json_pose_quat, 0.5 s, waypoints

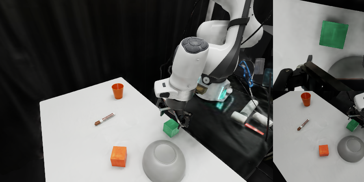R 366 72 106, -5 -13 -99, -21 97 -12, 85. Camera 705 357 554, -43 -71 -56, -85 53 -2
{"arm": {"position": [0.366, 0.072, 0.106], "rotation": [0.029, 0.106, -0.992, 0.061], "gripper": 0.085}}

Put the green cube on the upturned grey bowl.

{"arm": {"position": [0.333, 0.056, 0.081], "rotation": [0.006, 0.042, -0.999, 0.001], "gripper": 0.084}}
